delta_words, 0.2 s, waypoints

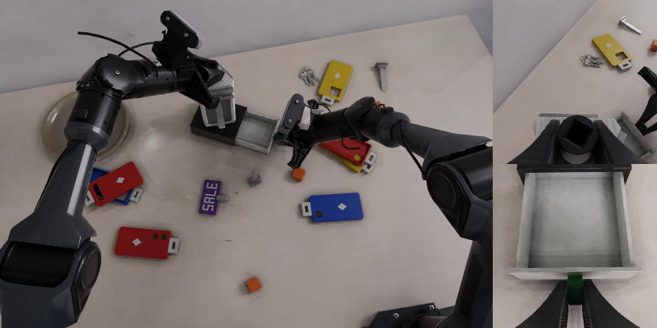R 79 740 370, -61 76 21, 32 0 95, 10. L -66 554 418, 61 59 53, 66 1 -75, 24. Camera 764, 0 92 38, 100 0 0

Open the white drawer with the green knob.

R tipaway 0 open 40 L away 1 tipaway 0 close 24
